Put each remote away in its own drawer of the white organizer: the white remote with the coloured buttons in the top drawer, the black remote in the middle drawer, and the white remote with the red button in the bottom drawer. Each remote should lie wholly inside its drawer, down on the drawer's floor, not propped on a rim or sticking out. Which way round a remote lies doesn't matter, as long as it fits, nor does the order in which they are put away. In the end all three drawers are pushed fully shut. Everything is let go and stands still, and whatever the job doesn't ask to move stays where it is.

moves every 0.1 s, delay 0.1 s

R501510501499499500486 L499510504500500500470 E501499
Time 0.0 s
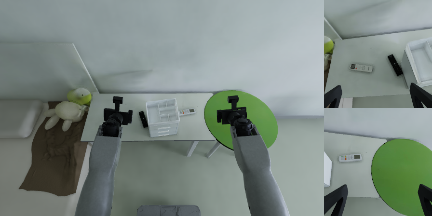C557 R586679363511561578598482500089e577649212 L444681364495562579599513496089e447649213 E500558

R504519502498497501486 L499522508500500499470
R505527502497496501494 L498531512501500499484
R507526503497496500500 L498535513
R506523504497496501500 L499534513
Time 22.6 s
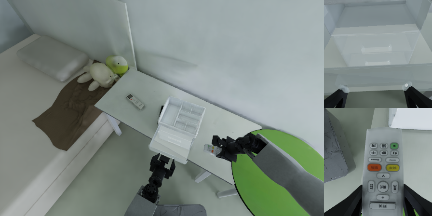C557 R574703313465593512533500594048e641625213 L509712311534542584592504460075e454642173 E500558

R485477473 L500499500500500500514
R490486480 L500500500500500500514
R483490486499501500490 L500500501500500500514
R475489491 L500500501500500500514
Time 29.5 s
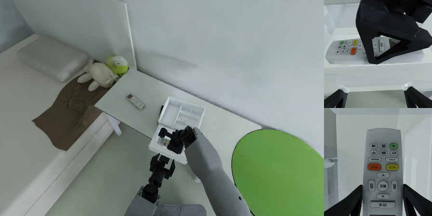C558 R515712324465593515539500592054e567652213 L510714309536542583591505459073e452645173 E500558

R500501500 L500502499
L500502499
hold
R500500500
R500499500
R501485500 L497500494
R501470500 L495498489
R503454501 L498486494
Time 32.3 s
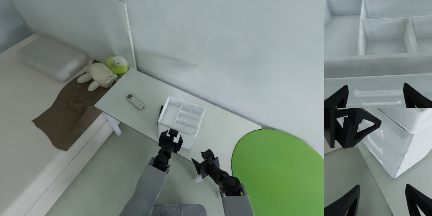C558 R545705307456553573586500551058e557641165 L521706339535541584591505459072e462651196 E500558

R485530510502505501500 L500504497
R483520507502503502500e508506510 L500504497
R478519507502502504500e513507511 L494506489
R483525508503502503500 L489508481498499500500
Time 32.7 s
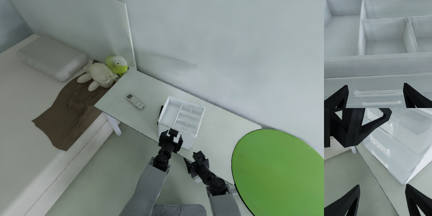C558 R537714310458548577588502547058e558643169 L521705338535540584591505459072e462651195 E500558

R488532511502505501500 L485511474496499500500
R484519507502503502500e506507514 L488511480497499500500
R481514507502502503500e510507513 L478509492493495499500
R487518507502501502500 L468508500488490498500
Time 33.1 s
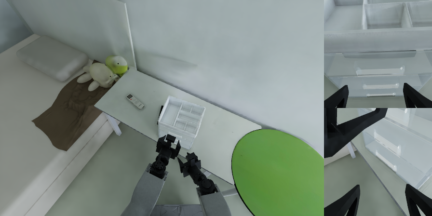C558 R529723312461544581591504542058e558645174 L516708331534544583592503461072e460650190 E500558

R498520507501503500500 L472503505491491498500
R495510504e509505509 L477503505491491497500
R494504503501501501500e513504506 L474506504488490496500
R498504502 L478505504490492497500
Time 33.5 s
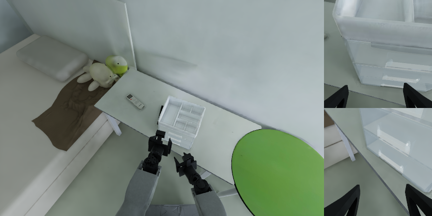C558 R526728314462542582592504540058e560647178 L504708334525554581596495474072e461650189 E500558

R505504502 L475505506490492498500
R503502501 L472507507488490497500
R502501501e513503502 L476504508491491497500
R501501501e515503503 L479503511491491497500
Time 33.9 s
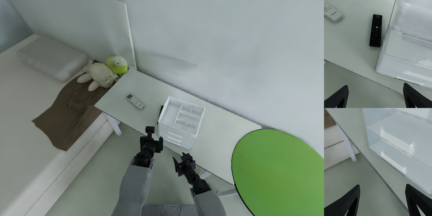C558 R526728314463542583592505539058e563647179 L491710336516565575599489488072e465650191 E500558

R503502501 L477508511488490496500e505504520
R503501501 L482506510491492497500e499504517
R498501500 L479506514491493498500
R498501499 L470511515488490498500
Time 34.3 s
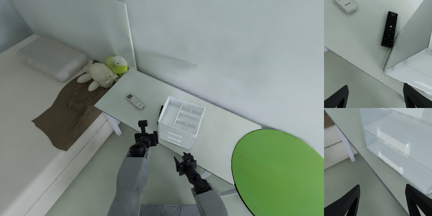C558 R527728315463542583592504540058e566648179 L484711340511573568598483502072e468651197 E500558

Re511502502 L478511511491491498500
Re511502502 L488507516492492496500e502503527
R503501501 L487511517488491495500e501502535
R503501502 L483512514490493498500
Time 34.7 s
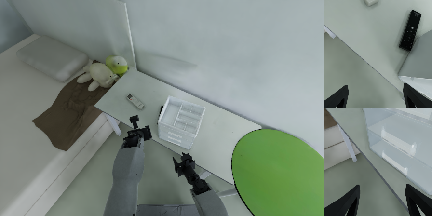C558 R525728314461542582591504541058e568648179 L475714345506580560597481517072e470652205 E500558

L478508520492492498500
L480512521489490496500e501499541
L490514515490492496500e495499533
R499502499 L488508521491493497500
